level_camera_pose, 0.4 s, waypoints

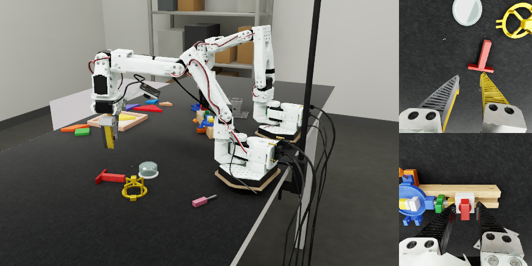R 13 282 994, -2 100 0, -23 -1 97, 17. L -176 261 667, -4 100 0, -4 0 -100, 19. Camera 340, 0 35 94, 100 0 0
R503571498498600500477499597017 L456565417496600500496500400019

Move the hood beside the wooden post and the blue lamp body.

R503568505494600503497497600016
